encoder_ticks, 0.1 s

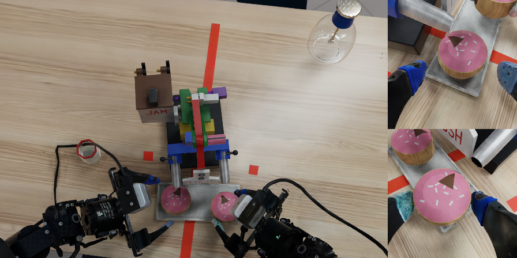R joints 5 46 -63 79 22 9 14, 201 -70 39, 44 70 -57, 85 -52 1, 60. L joints -3 -39 55 73 -13 -19 -19, 198 50 36, 39 -78 -50, -89 -45 1, 79. Camera 60 -25 895, 32 4 -95, 12 -99 0
2104,2576,1329,2945,2300,2150,2210,60,2018,1601,2669,2874,1903,1833,1828,79

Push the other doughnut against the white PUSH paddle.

2058,2583,1344,2989,2325,2078,2198,58,2007,1628,2674,2857,1907,1836,1838,78
